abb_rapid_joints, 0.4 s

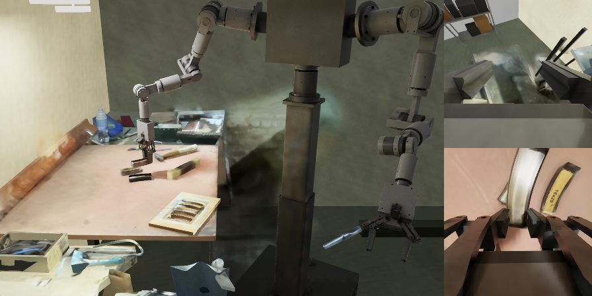R joints 69 -71 -43 -73 36 79 -23, 266 -744 102, -1 0 -100, -21 -98 0, 28. L joints 78 96 -99 -81 11 44 -17, 694 485 219, 74 0 -67, 2 -100 2, 74. Torso joints 440. Base. Head -17 60. Camera 1685 570 852, -80 -49 -34, -52 85 0
T_ROB_R: MoveAbsJ [68.9,-71.3,-43.2,-73.2,36.1,78.6,-23.4], vmax, fine, tool0;
T_ROB_R: g_MoveTo 27.9;
T_ROB_L: MoveAbsJ [78.2,95.7,-98.5,-80.7,10.6,43.6,-17.3], vmax, fine, tool0;
T_ROB_L: g_MoveTo 74.2;
Set_torso [439.9];
Set_base [0.0,0.0,0.0];
Set_head [-17.2,60.1];

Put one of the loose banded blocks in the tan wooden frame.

T_ROB_R: MoveAbsJ [74.5,-69.6,-55.7,-78.1,34.2,81.1,-34.0], vmax, fine, tool0;
T_ROB_R: g_MoveTo 22.5;
Set_base [-0.1,0.0,0.0];
Set_head [-17.1,60.0];
